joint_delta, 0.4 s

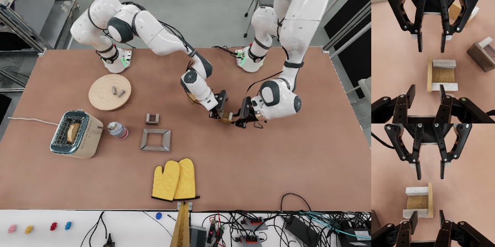R joints 66 57 -10 -72 39 159 -40, 451 232 85, 19 54 -82, 95 -32 1, 44. L joints -31 18 18 -127 -49 130 132, 485 318 87, -16 -48 -86, -95 31 1, 48. Camera 828 28 931, -35 -1 -94, 0 100 -1

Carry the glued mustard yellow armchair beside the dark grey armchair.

R493564497585488481519499 L495523487495471529517495
